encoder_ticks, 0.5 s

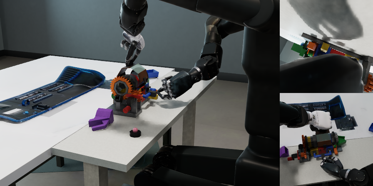R joints -67 -23 113 -11 -113 17 40, 414 14 48, 89 2 -45, -21 91 -36, 0, tips -33 95 165, -34 123 173, -33 94 115, -52 95 113, -70 99 108. L joints -103 33 -125 10 14 -4 11, 518 46 157, 30 6 -95, 18 -98 -1, 31, tips 3 89 164, 5 142 177, 14 99 111, 32 102 111, 50 107 111. Camera -226 1169 466, 50 -81 -30, -85 -53 0
1291,1781,3334,1923,766,2245,2499,0,-33,95,165,-34,123,173,-33,94,115,-52,95,113,-70,99,108,878,2419,630,2160,2212,2000,2177,31,3,89,164,5,142,177,14,99,111,32,102,111,50,107,111

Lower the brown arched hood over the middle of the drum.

1291,1781,3334,1923,766,2245,2499,0,-33,95,165,-34,123,173,-33,94,115,-52,95,113,-70,99,108,877,2423,630,2153,2211,2002,2175,0,3,89,165,5,143,177,14,99,111,32,102,111,50,107,111
